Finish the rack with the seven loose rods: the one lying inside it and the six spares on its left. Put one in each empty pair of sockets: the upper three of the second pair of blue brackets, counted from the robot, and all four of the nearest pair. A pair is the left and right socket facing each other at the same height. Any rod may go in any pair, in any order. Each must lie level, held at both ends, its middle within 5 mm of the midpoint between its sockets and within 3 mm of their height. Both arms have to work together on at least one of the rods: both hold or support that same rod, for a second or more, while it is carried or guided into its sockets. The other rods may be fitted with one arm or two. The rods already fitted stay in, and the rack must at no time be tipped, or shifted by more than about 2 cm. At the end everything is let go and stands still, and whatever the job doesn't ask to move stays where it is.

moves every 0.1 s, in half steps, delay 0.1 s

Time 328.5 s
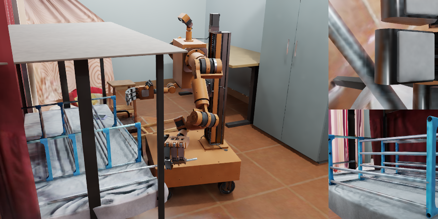C520 R457688864523488403556420523114e579656926 L508724632494600498554501416000e566661645 E500543

hold
hold
hold
L499498504500502502500e506500501
L495492513498508510500e517504505
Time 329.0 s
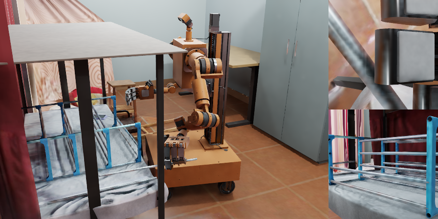C520 R457688864523488403556420523114e579656926 L508724632494600497554501416000e568661646 E500543

L493484527498514520500e534506512
L493472539499518526500e550508517
L492460551498522532500e563508522
L497448562497526536500e571504525
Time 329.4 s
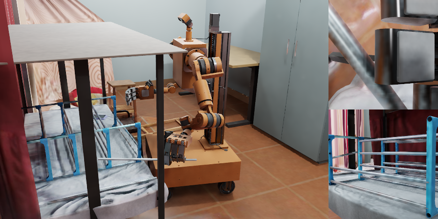C520 R457688864523488403556420523114e579656926 L506719638477597498543508410000e575662648 E500543

L503436570499528538500e576498526
L509426573499530538500e578492527
L515422574498528534500e576488526
L519424571497526530500e568486527
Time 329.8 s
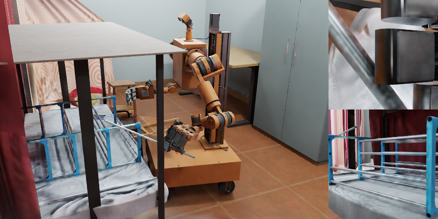C520 R457688864523488403556420523114e579656926 L506704654450586505519517403000e590662654 E500543

L519432561497522526500e555484520
L516448546499516518500e542486516
L509470526498510510500e525490509
L504490511e509496504
